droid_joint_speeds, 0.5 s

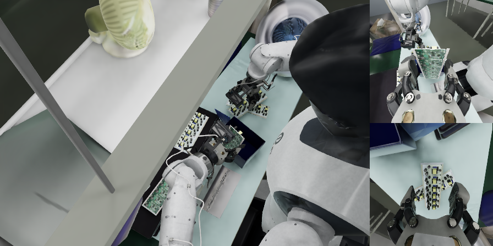R joints -90 -21 77 -114 -36 -37 65, 306 -325 68, 10 23 -97, 92 -40 0, 88. L joints 28 -46 -8 -109 45 -40 2, 250 -64 248, -28 -93 -26, -95 30 -6, 65. Camera 169 409 1187, 23 -42 -88, -87 -49 0

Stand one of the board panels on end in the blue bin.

[0.00, 0.00, 0.00, 0.00, 0.00, 0.00, 0.00, 0.27, 0.23, -0.25, -0.03, 0.31, 0.17, 0.02, 0.43, 0.79]
